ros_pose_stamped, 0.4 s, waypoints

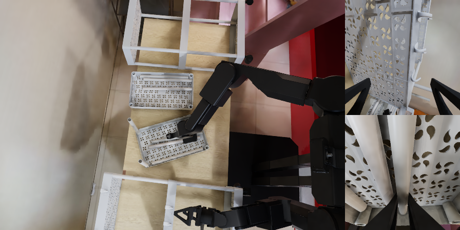R 420 -127 19, -27 -8 -96, 29 -96 0, 15. L 441 232 191, 92 0 -38, 38 1 92, 99. Camera 494 122 1285, 3 -26 -97, -99 -11 0
right_pose: {position: {x: 0.4197, y: -0.1273, z: 0.0190}, orientation: {x: 0.979, y: 0.146, z: -0.139, w: 0.020}}
right_gripper: {position: 0.0153}
left_pose: {position: {x: 0.4414, y: 0.2323, z: 0.1909}, orientation: {x: 0.583, y: 0.591, z: 0.393, w: 0.395}}
left_gripper: {position: 0.0988}

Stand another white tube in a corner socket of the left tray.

right_pose: {position: {x: 0.4101, y: -0.1174, z: 0.1041}, orientation: {x: 0.972, y: 0.215, z: 0.067, w: -0.063}}
right_gripper: {position: 0.0000}
left_gripper: {position: 0.0996}
